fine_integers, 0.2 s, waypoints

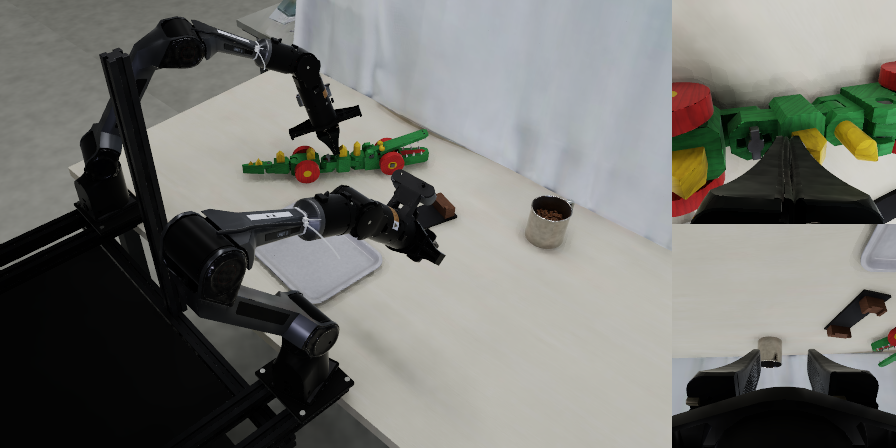R 255 -313 179, 70 -4 -71, 6 100 0, 43. L 446 85 67, 20 -24 -95, 75 -58 31, 0. Camera -424 -796 967, 52 52 -68, 71 -70 0
25476,-31344,17896,691,23623,-221,4337,44595,8505,6674,25450,12328,1048,0

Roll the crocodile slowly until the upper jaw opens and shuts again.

25490,-31343,17919,687,23617,-228,4406,44213,8486,6282,25505,12358,897,0
